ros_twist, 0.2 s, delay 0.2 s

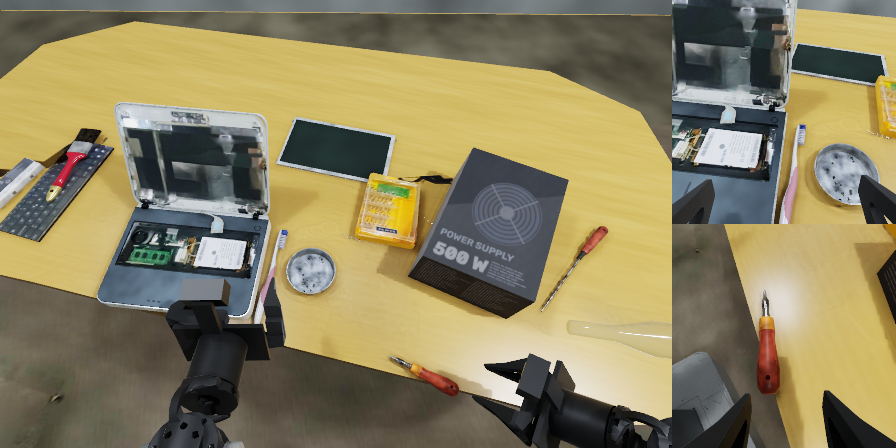R 321 -112 79, 40 61 -68, 85 -53 2, 45. L 440 234 152, 92 -2 -39, -1 -100 4, 89. Camera 274 111 627, 49 -2 -87, -1 -100 2

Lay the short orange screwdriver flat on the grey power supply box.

right_twist: {linear: {x: -0.007, y: 0.012, z: -0.005}, angular: {x: -0.01, y: 0.00, z: 0.08}}
right_gripper: {position: 0.044}
left_twist: {linear: {x: 0.000, y: 0.000, z: 0.000}, angular: {x: 0.00, y: 0.00, z: 0.00}}
left_gripper: {position: 0.089}
